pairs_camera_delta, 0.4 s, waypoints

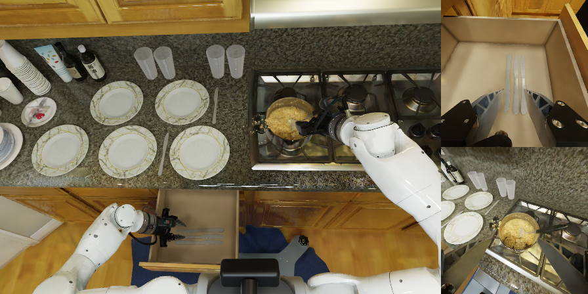R 289 -94 966, -22 -25 94, 92 -37 11, 84. L -150 347 1243, 65 34 68, 1 89 -46, 39. Camera 1144, -8 -46 -88

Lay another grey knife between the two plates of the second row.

R: position x=+0 y=+0 z=+0 | L: position x=+7 y=+23 z=+28 rotation rx=-0.1 ry=+0.1 rz=+0.0 grip=+1
